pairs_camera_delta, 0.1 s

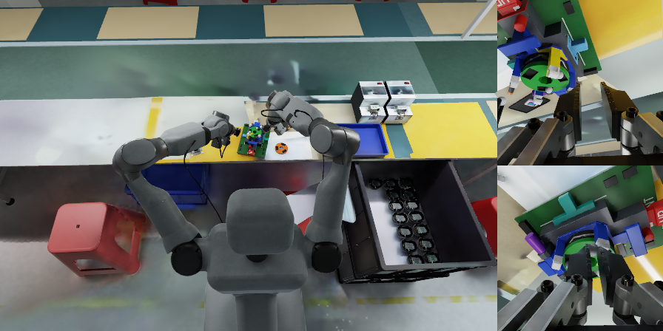R 77 -168 1368, -24 27 93, -62 70 -36, 11. L -55 -178 1352, 27 -10 96, -90 -39 21, 17. Camera 1257, 0 -47 -88

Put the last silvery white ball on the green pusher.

R: position x=-20 y=-4 z=+7 rotation rx=+1.4 ry=-0.8 rz=+2.7 grip=-11 | L: position x=+0 y=+0 z=+0 grip=-1
